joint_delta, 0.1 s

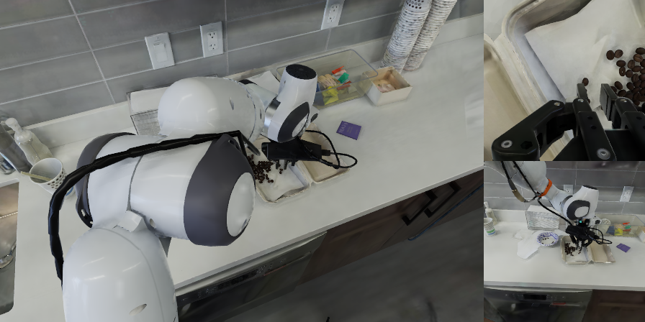R joints -6 31 -25 -103 18 130 -32, 568 -303 226, -2 2 -100, 14 99 2, 21. Camera 23 -131 998, 59 -5 -80, -9 -100 0

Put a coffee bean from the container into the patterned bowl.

R511496494467504542531499
